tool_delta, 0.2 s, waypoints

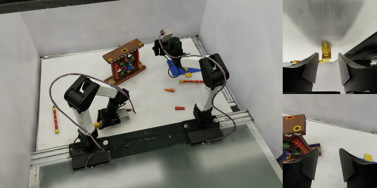R 97 928 1102, -47 17 86, 88 0 48, 49. L -225 1120 680, -30 94 -13, 34 -2 -94, 46. Camera 1148, 0 78 62, 100 0 0

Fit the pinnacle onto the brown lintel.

R500500500501499500501 L508495508502503499499
